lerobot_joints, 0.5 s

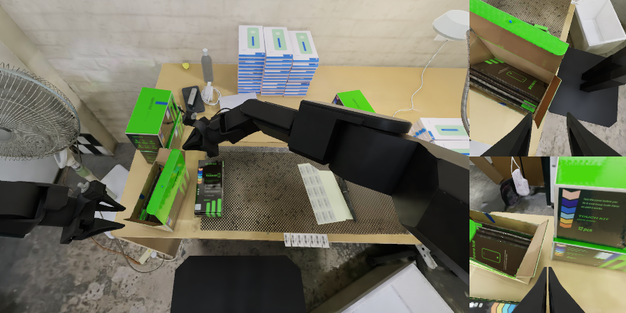R joints -51 1 81 -42 -34 46 -1, 545 159 128, -9 85 -52, 100 9 -2, 2. L joints 7 -74 -47 106 39 -40 -15, 332 280 171, 7 -62 -78, -96 -24 11, 38. Torso joints 12. Base. Camera 217 23 647, 50 -1 -87, 0 -100 1
{"right_j1.pos": -51.4, "right_j2.pos": 0.7, "right_j3.pos": 81.0, "right_j4.pos": -42.2, "right_j5.pos": -33.6, "right_j6.pos": 45.6, "right_j7.pos": -0.9, "right_grip.pos": 2, "left_j1.pos": 7.0, "left_j2.pos": -74.1, "left_j3.pos": -47.4, "left_j4.pos": 105.6, "left_j5.pos": 39.3, "left_j6.pos": -39.9, "left_j7.pos": -14.9, "left_grip.pos": 38, "t1.pos": 11.5, "forward.pos": 0.0, "left.pos": 0.0, "turn_left.pos": 0.0}

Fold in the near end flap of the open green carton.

{"right_j1.pos": -51.9, "right_j2.pos": 0.7, "right_j3.pos": 81.3, "right_j4.pos": -42.2, "right_j5.pos": -33.6, "right_j6.pos": 45.6, "right_j7.pos": -0.9, "right_grip.pos": 2, "left_j1.pos": 5.0, "left_j2.pos": -75.1, "left_j3.pos": -46.4, "left_j4.pos": 104.9, "left_j5.pos": 22.6, "left_j6.pos": -42.6, "left_j7.pos": 1.3, "left_grip.pos": 37, "t1.pos": 11.5, "forward.pos": 0.0, "left.pos": 0.0, "turn_left.pos": 0.0}
